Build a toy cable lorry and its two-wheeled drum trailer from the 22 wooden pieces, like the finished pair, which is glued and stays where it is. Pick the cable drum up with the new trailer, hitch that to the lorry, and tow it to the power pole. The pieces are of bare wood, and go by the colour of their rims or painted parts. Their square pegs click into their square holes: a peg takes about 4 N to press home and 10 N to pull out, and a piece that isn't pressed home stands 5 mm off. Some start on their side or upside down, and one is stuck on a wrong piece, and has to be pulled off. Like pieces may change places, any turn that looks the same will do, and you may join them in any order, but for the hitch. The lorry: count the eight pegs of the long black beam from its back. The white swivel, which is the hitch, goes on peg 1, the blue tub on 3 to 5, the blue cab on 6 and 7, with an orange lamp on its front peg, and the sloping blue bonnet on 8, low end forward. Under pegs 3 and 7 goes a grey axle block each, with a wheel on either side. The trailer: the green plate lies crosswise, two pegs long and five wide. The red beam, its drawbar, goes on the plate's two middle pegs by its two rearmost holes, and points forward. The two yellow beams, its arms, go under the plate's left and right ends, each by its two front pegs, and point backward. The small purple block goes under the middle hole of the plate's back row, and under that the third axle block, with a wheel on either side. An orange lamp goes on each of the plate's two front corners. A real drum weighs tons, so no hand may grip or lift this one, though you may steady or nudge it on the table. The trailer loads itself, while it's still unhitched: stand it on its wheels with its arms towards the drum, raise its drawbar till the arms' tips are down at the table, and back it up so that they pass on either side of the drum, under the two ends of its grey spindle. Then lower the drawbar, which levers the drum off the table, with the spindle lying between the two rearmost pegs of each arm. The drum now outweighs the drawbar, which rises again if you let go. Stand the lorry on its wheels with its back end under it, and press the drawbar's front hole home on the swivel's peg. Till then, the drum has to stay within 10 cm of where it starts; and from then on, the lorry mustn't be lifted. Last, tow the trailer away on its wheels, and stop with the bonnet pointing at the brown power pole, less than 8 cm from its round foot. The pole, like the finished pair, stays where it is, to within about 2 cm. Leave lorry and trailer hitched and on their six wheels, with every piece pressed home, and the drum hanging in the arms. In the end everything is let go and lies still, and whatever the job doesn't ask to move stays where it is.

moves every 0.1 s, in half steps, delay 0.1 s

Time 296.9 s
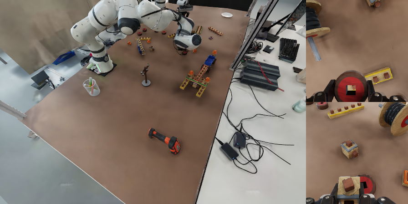C556 R567678520498568574600500503032e463577453 L566656596500600500402500479051e525524687

R506502501
R506502501
R506502501
R506502501
R506502501
R506502501
R506502501
R506502501
R506502501
R506502501
R504502502
hold
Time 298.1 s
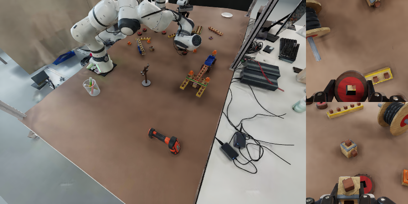C556 R567678519499568574600500502032e463577453 L566656596500600500402500479051e525524687

hold
R498498504
hold
hold
